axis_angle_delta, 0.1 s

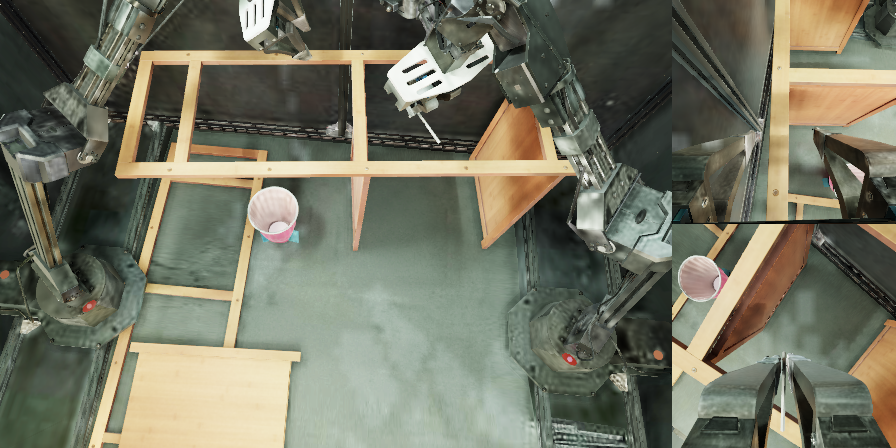R 236 -110 390, 14 21 -97, 64 -77 -8, 3. L 353 60 382, 7 -62 -78, -99 -12 1, 50. Camera -155 -27 890, 38 2 -93, 9 -100 1

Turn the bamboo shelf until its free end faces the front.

right position: -0.2 -0.3 0.0; rotation: -0.54 0.82 0.17 0.4; gripper: 0.0
left position: 0.8 0.1 0.2; rotation: -0.57 -0.49 -0.66 1.4; gripper: 5.1
